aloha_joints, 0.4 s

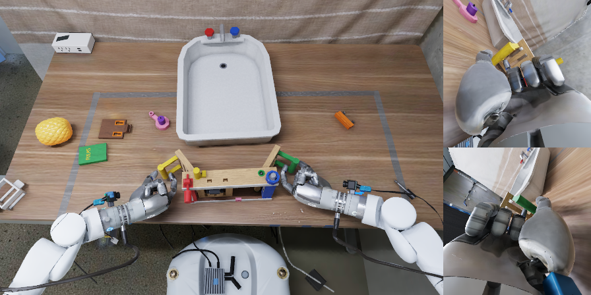R joints -67 -59 -17 -97 -146 -16 -46, 494 -197 68, 97 24 -8, 24 -97 -1, 34, tips -51 -140 234, -47 -182 234, -20 -142 134, 1 -143 131, 21 -149 123. L joints 76 55 9 -107 153 9 41, 475 188 62, 99 -13 -8, -13 -99 0, 32, tips -67 145 219, -66 186 220, -32 149 122, -11 150 120, 9 156 112. Camera 158 9 845, 46 1 -89, -1 -100 -1
[1.319, 0.959, 0.162, -1.872, 2.664, 0.154, 0.723, 0.34, -0.067, 0.145, 0.219, -0.066, 0.186, 0.220, -0.032, 0.149, 0.122, -0.011, 0.150, 0.120, 0.009, 0.156, 0.112, -1.175, -1.025, -0.293, -1.697, -2.543, -0.288, -0.802, 0.36, -0.051, -0.140, 0.234, -0.047, -0.182, 0.234, -0.020, -0.142, 0.134, 0.001, -0.143, 0.131, 0.021, -0.149, 0.123]

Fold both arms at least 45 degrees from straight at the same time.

[1.309, 0.955, 0.167, -1.871, 2.668, 0.151, 0.724, 0.36, -0.066, 0.145, 0.219, -0.065, 0.185, 0.220, -0.032, 0.149, 0.122, -0.011, 0.151, 0.120, 0.009, 0.156, 0.112, -1.174, -1.033, -0.299, -1.699, -2.539, -0.291, -0.798, 0.38, -0.051, -0.140, 0.234, -0.047, -0.181, 0.234, -0.020, -0.142, 0.134, 0.001, -0.143, 0.131, 0.021, -0.149, 0.123]
